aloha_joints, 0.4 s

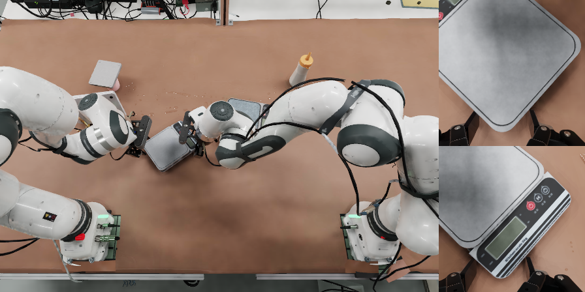R joints 48 44 16 -103 -14 162 -10, 308 125 11, 6 30 -95, 99 -16 1, 65. L joints -17 5 -17 -162 -58 167 123, 300 339 18, -4 -25 -97, -98 19 0, 65. Camera -90 33 1036, 36 0 -93, 0 -100 0
[-0.299, 0.094, -0.295, -2.831, -1.007, 2.915, 2.153, 0.76, 0.840, 0.765, 0.272, -1.801, -0.241, 2.831, -0.167, 0.76]

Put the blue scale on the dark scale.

[-0.321, 0.112, -0.317, -2.803, -1.032, 2.912, 2.130, 0.77, 0.842, 0.797, 0.289, -1.745, -0.240, 2.828, -0.180, 0.76]
